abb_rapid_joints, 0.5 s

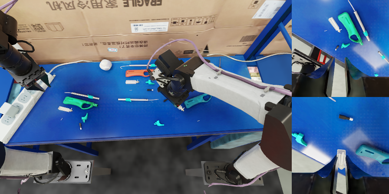R joints 39 101 71 -49 1 -8, 256 -112 71, 15 11 -98, 73 -68 4, 13. L joints 11 89 85 -77 -5 -34, 269 357 189, 14 12 -98, 71 -71 1, 19. Camera 0 -5 702, 41 2 -91, 1 -100 -1
T_ROB_R: MoveAbsJ [39.0,101.3,70.9,-48.9,0.5,-8.2], vmax, fine, tool0;
T_ROB_R: g_MoveTo 12.5;
T_ROB_L: MoveAbsJ [10.8,89.2,84.7,-76.6,-5.1,-33.7], vmax, fine, tool0;
T_ROB_L: g_MoveTo 18.7;

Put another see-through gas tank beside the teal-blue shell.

T_ROB_R: MoveAbsJ [38.3,93.4,63.1,-48.0,1.4,-36.4], vmax, fine, tool0;
T_ROB_R: g_MoveTo 0.0;
T_ROB_L: g_MoveTo 17.7;
